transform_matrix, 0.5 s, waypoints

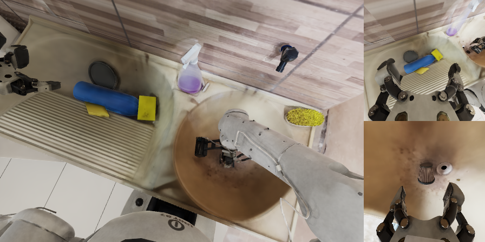R 358 -119 -85, -17 -15 -97, 96 21 -20, 99. L 356 447 245, 75 -33 -57, -38 -92 4, 120. Camera 231 25 705, 24 9 -97, 34 -94 0
right matrix: -0.238 0.956 -0.169 0.358 0.965 0.214 -0.152 -0.119 -0.110 -0.200 -0.974 -0.085; gripper: 0.099
left matrix: 0.544 -0.379 0.749 0.356 -0.189 -0.925 -0.330 0.447 0.817 0.038 -0.575 0.245; gripper: 0.120

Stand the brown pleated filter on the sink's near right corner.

right matrix: -0.252 0.950 -0.183 0.345 0.963 0.228 -0.142 -0.132 -0.093 -0.212 -0.973 -0.183; gripper: 0.081
